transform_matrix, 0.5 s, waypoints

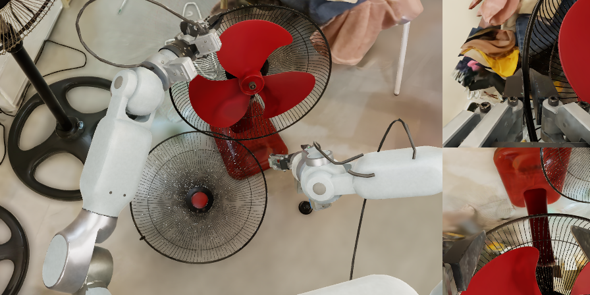R 511 -177 331, 60 -3 -80, -2 100 -5, 84. L 763 -56 621, 65 -73 -19, -55 -28 -79, 8. Camera 81 118 1433, 40 -10 -91, -25 -97 0
right matrix: -0.798 -0.021 0.602 0.511 -0.047 0.999 -0.027 -0.177 -0.601 -0.050 -0.798 0.331; gripper: 0.084
left matrix: -0.524 -0.548 0.652 0.763 -0.619 -0.281 -0.733 -0.056 0.585 -0.788 -0.192 0.621; gripper: 0.008

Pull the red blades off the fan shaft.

right matrix: -0.566 0.051 0.823 0.552 0.008 0.998 -0.056 -0.126 -0.824 -0.026 -0.566 0.442; gripper: 0.086
left matrix: -0.524 -0.549 0.651 0.763 -0.619 -0.279 -0.734 -0.056 0.585 -0.788 -0.194 0.621; gripper: 0.000
